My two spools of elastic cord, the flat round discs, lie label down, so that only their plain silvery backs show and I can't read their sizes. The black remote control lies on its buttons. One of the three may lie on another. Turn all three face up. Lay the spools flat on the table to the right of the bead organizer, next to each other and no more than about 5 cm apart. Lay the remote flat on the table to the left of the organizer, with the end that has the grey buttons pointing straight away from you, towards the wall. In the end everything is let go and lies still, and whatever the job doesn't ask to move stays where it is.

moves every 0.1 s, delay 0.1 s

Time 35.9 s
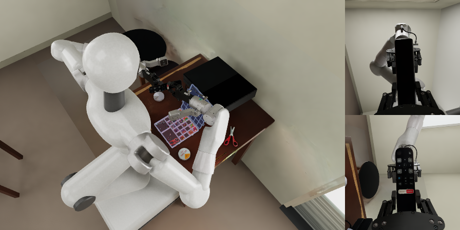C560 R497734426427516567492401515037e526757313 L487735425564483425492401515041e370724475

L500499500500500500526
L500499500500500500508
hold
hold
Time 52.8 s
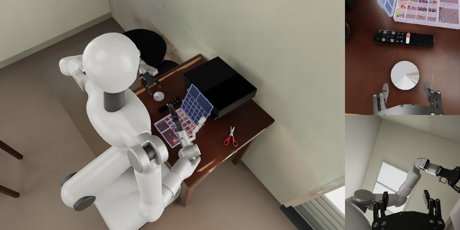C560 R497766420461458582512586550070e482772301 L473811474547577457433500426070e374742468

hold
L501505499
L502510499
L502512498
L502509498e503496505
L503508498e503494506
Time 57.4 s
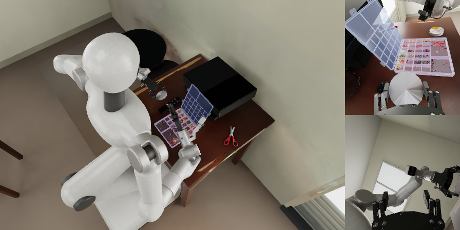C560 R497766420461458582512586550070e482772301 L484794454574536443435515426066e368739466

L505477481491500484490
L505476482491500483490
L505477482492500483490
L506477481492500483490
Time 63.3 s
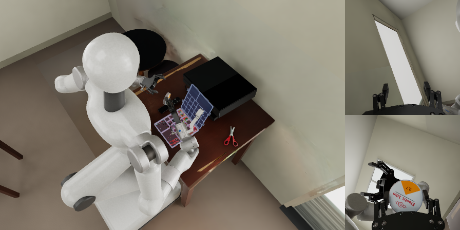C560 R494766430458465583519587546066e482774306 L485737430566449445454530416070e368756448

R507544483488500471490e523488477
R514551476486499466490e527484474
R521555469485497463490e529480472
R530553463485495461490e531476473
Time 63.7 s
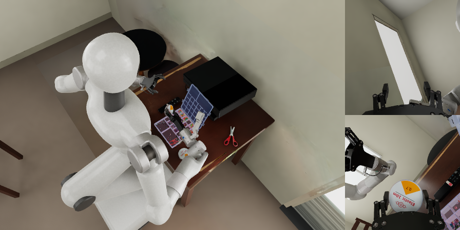C560 R498786421449502586556577531066e491768297 L485737430566449445454530416070e368756448

R538549459486493460490e531473474
R544542457486492460490e529471475
R546534456487491462490e527469477
R547525458488490465490e524469480
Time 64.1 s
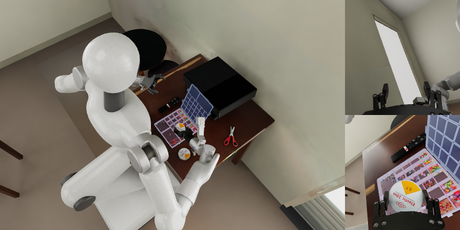C560 R513807404456548576588539526066e502758287 L485737430566449445454530416070e368756448

R544517462489490470490e521472484
R538509469492491475490e516476488
R529504477494493482490e512481491
R517502486496496490490e507489495
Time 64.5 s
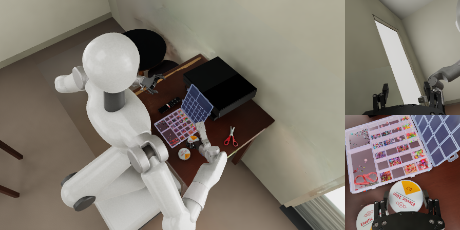C560 R530814390472573562593505536066e510748281 L485737430566449445454530416070e368756448

R507500495498498496490e503496499
hold
hold
hold
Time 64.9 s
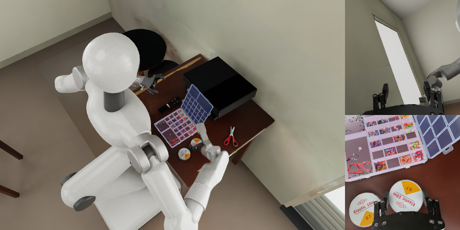C560 R534814387475577559592500538066e511745280 L485737430566449445454530416070e368756448

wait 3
R500501500
R500502500
R500503500
R500504500
R501504500
R501504500
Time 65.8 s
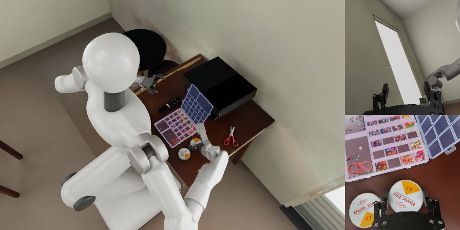C560 R533815387475577559592500539066e511746280 L485737430566449445454530416070e368756448

R501504500
R501504500
R501504500
R501503501
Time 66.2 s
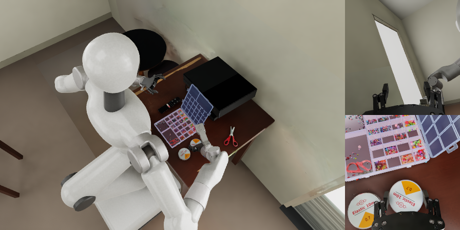C560 R533817387475577559592500539066e511746280 L485737430566449445454530416070e368756448

R501503501
R502504500
R502504500
R501504500
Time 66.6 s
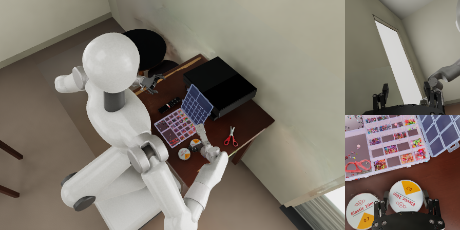C560 R533818387475577559592500539066e511747281 L485737430566449445454530416070e368756448

R501504500
R501504500
R501504500
R501503500
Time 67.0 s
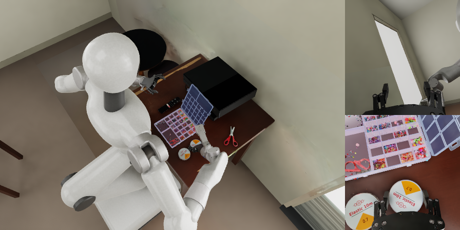C560 R533819387475577559592500539066e511747281 L485737430566449445454530416070e368756448

R501504500
R501505500
R500500500
R500500500500500500490
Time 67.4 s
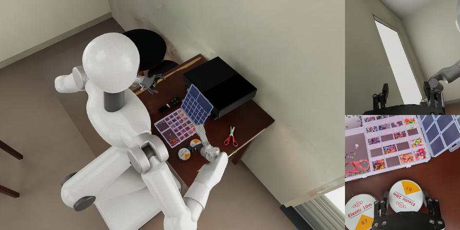C560 R533819388475576560592500539066e511748281 L485737430566449445454530416070e368756448

hold
hold
hold
R501501500500500500514
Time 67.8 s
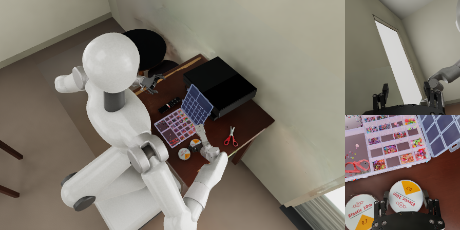C560 R533819388475576560592500539066e511748281 L485737430566449445454530416070e368756448

R500501500500500500506
hold
hold
hold
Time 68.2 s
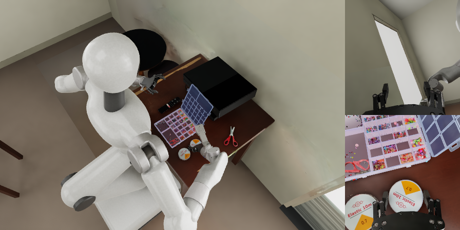C560 R533819388475576560592500539070e511747281 L485737430566449445454530416070e368756448

hold
R500485500
R499470500
R498456499502500501500
R496451498502499503500
R496447498502499503500
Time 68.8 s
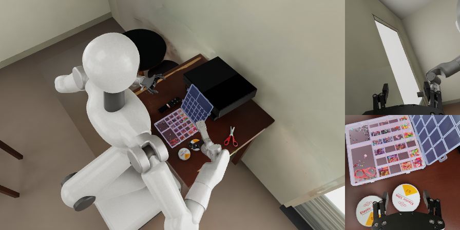C560 R532806388473575561592502538070e512743278 L485737430566449445454530416070e368756448

R496444499503500502500
R497468498
R498492498
hold
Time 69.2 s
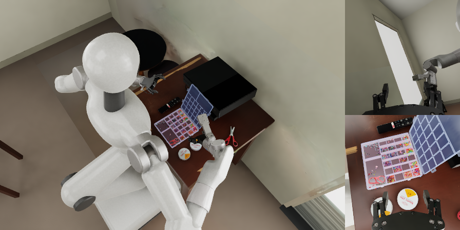C560 R532789388472572563592503538070e513736275 L485737430566449445454530416070e368756448

hold
hold
hold
hold
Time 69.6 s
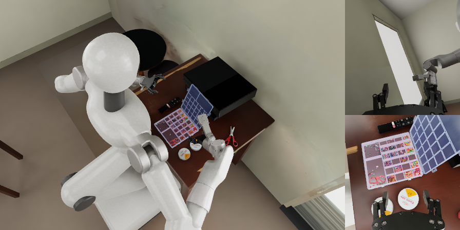C560 R531789388472572563592503538070e513736275 L485737430566449445454530416070e368756448

hold
hold
hold
hold
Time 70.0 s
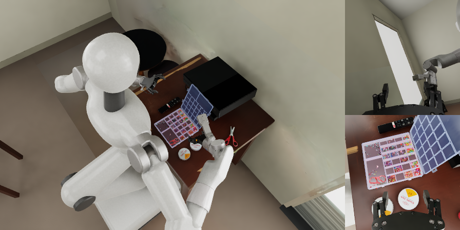C560 R531789388471572563592503538070e513736275 L485737430566449445454530416070e368756448

hold
hold
hold
hold
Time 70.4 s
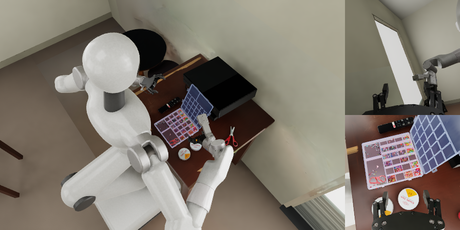C560 R531789388471572563592503538070e513736275 L485737430566449445454530416070e368756448

done
